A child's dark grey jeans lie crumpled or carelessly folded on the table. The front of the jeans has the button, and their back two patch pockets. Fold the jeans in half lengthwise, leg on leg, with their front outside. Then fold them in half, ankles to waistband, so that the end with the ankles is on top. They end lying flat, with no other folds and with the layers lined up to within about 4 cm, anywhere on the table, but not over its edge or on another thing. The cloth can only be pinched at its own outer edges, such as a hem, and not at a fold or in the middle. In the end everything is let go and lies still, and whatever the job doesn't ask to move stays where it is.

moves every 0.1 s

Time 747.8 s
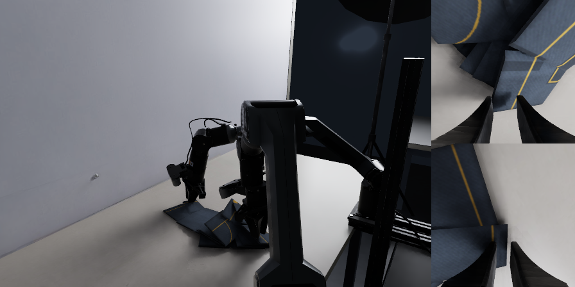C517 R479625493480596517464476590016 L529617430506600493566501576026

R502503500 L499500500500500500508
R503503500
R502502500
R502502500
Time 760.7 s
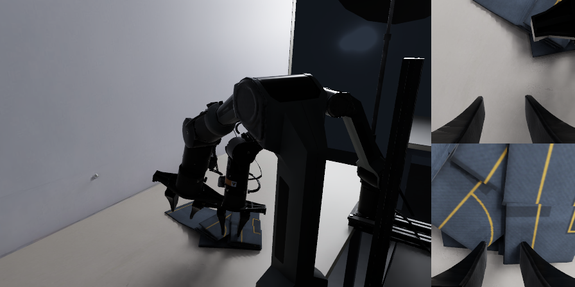C517 R510620434491600500599509494032 L482595418480591535593529479040

R503512500
R503511500
R504509500
R505507500
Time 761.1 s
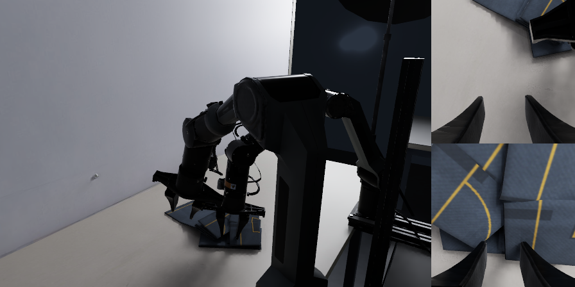C517 R510621434490599499599510494032 L482595418480591535593529479040

R505506501
R506506501
R506506500
R505506501
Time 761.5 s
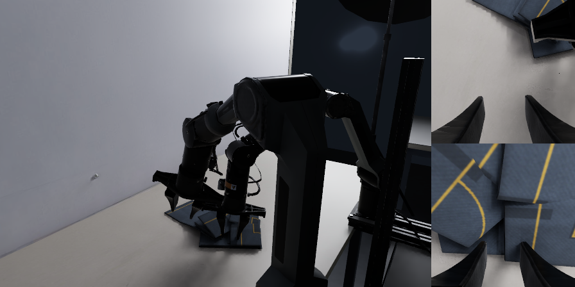C517 R510622434491600500599509494032 L482595418480591535593529479040

R500500500500500500500
R500500500
R499498500
R499498499
